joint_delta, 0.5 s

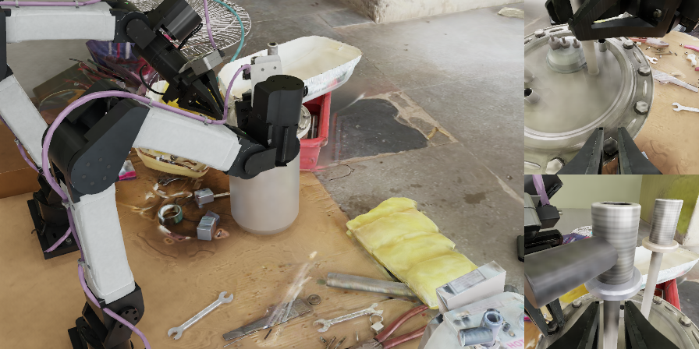R joints 11 88 53 28 -65 -9, 355 32 299, 24 97 -5, 97 -24 5, 17. L joints 4 71 60 -43 49 46, 303 83 252, 43 -72 -53, -86 -51 0, 10. Camera -86 -905 859, 35 74 -58, 90 -44 0

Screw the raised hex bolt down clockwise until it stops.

R502499498500501497483 L535671678201609867490
